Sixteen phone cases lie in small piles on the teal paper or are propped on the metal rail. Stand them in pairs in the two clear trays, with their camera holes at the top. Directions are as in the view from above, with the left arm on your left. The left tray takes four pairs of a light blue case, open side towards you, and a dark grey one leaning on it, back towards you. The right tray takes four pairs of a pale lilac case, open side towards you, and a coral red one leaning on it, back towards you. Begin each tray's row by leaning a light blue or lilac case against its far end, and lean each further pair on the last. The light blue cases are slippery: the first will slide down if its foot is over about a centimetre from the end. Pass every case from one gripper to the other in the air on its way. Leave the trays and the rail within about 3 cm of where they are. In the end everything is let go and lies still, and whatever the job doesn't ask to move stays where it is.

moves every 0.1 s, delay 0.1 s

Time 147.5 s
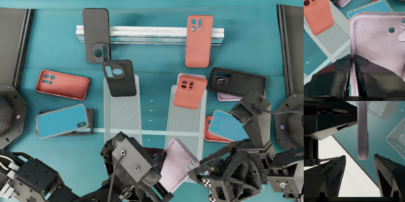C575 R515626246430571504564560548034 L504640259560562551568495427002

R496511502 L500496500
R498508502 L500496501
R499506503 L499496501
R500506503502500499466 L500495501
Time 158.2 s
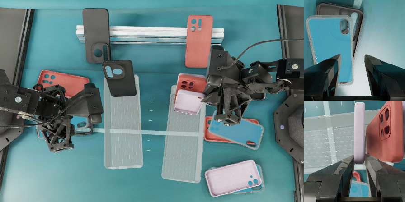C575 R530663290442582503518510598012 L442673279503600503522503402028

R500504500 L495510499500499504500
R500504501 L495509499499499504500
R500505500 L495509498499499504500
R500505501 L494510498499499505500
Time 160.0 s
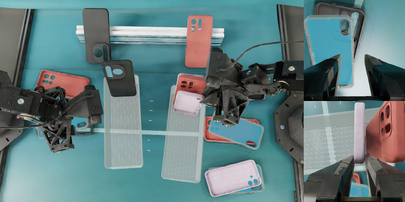C575 R530666290442581503518510598012 L441677279502600503522503403028

L491520497499499506500
L490519497499499506500
L490519497499499506500
L490519497500499506500
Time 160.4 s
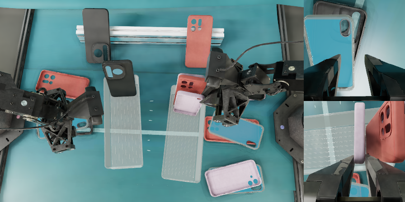C575 R530666290442581503518510598012 L440680279501600503523503403028

L490519497500499506500
L490519497500500506500
L490520497499500506500
L489520497499500506500
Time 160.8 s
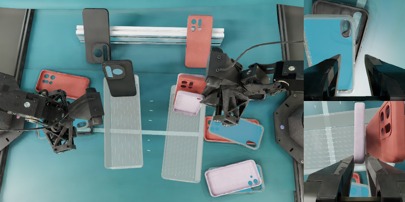C575 R530666290442581503518510598012 L440682279500600504524503403028

L489520497499499505500
L489519497499499505500
L489519497500500506500
L489519497500500506500
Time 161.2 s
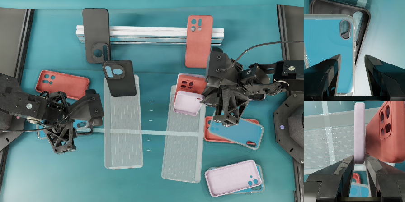C575 R530666290442581503518510598012 L439685279500600503524503403028

L490519497500500506500
L490519497500500506500
L490519497500499506500
L490519497499499505500
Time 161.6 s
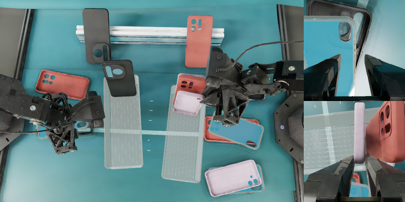C575 R530666290442581503518510598012 L438688279499600503524504403028

L490519497499500505500
L491518498500500505500
L490517498500500505500
L490517498500500505500
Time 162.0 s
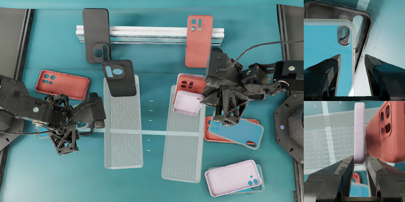C575 R530666290442581503518510598012 L439691278499600503525503403028

L489516498500500505500
L489515498500500506500
L489515498500500506500
L489516498500500505500
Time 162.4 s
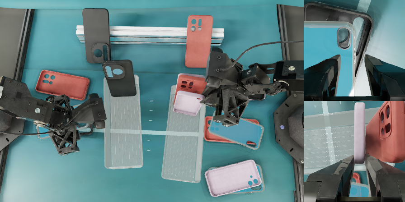C575 R530666290442581503518510598012 L438692278499600503524504403028

L490515498499500505500
L500500500500500500500
L500500500
L498502499
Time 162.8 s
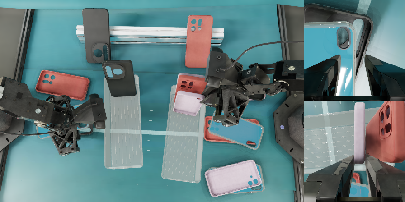C575 R530666290442581503518510598012 L439692279500600504524503403028

L498505499
L497505498
R500500501500500500514 L497505498499499502471
R501500502500500500505 L497504498499499502471
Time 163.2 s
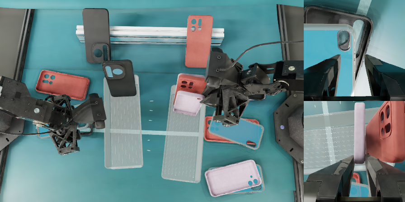C575 R530666290442581503518510598012 L439692279501600504524504403022

R501501503 L497504498499499502485
L496505498
R500498501 L496505499499499503500
R501497500 L496505498499499503500
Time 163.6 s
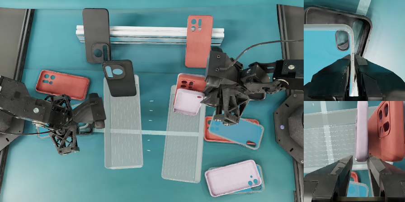C575 R530666291443582502518510598016 L439692279501600504524503403002

R504492500 L497505498
R506488500 L496506498
R508483500 L496503499
R510479500 L496500499
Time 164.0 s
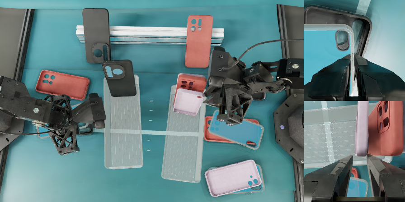C575 R532665290444583502517509598016 L439692279501600504524503403002

R509472497497504503500 L498487498
R507467493494506503500 L499476498
R498469488491509503500 L506470494499497499499
R490472484489511503500 L513469491498494497499
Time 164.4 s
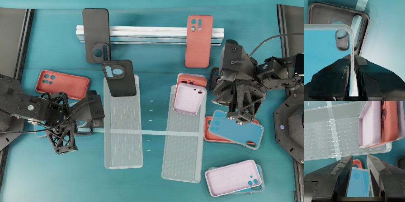C575 R536657289443582501523514596016 L440685279502600504525503403002

R488479484491508502500 L512477491499495497499
R487482483491508502518 L517481487498494495499
R486483483490509502518 L524482484498492493499
R486483483490508502510 L525485484498492493499
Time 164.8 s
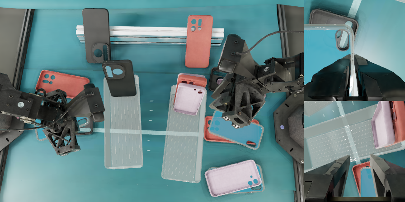C575 R532650284443582499535526590028 L446675276509600503533500406002

R485482482489509503500 L528484483497492492499
R484482481489510502500 L530484482497491491499
R485482482490509502500 L528487483498492492499
R485483482490509502500 L528488483498492492499
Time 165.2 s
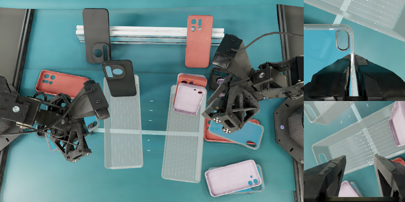C575 R526645278442581495546538580034 L456666272522597502544492410002

R485482482489510502500 L530487482498491492499
R486482481489508503500 L529489483499492493499
R486482481490508503500 L530488483499492493499
R484481481489510503500 L531488482499492492499
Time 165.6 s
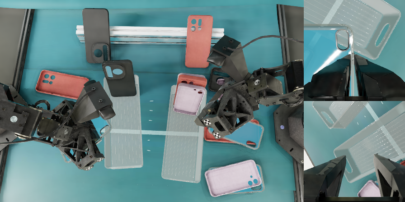C575 R521639273441580492555548568034 L467659268534594504553484417002

R485482481489509502500 L529490483499493493499
R485481481489509503500 L530489482499493492499
R485480481489509503500 L532487482499492491499
R486482482490508503500 L530489482499492492499
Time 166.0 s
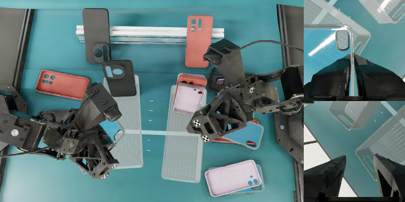C575 R516634268439578489563557553034 L477651263545589506560475424002

R486481481490508503500 L530489483499492492499
R485480481489510503500 L532488482499492492499
R486481481490509503500 L530489483499493492499
R488482484491507503500 L526492484500494493499
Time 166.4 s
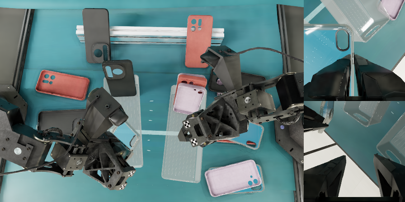C575 R511629263437577487569563536034 L487643259556583510565465432002

R489484486493506503500 L522495486500495495499
R490485488494505503500 L519497487500496496499
R492486489495504503500 L516500489501497497499
R494488490495503503500 L514502490501497498499
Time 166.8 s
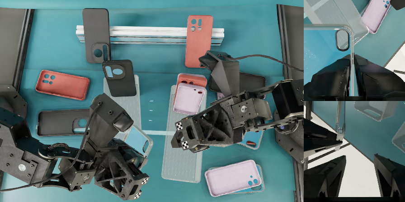C575 R507626260435575486571566525034 L495638256562577514566458438002

R495488492496502503500 L510505491
R495489493497501503500 L508505492501499500499
R495489493497501503500 L508505492501499500499
R496490493497502502500 L508506491501499500499
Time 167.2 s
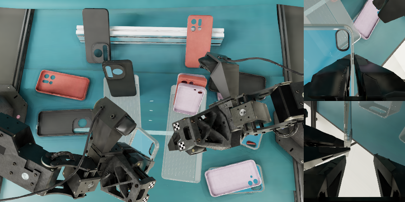C575 R506624259435574485572567520034 L498635254564575516567455440002

R496490492497502502500 L508505492501499500499
R497490493498501502500 L507506492501499500499
R498491495 L505507493
R498492496 L504509494
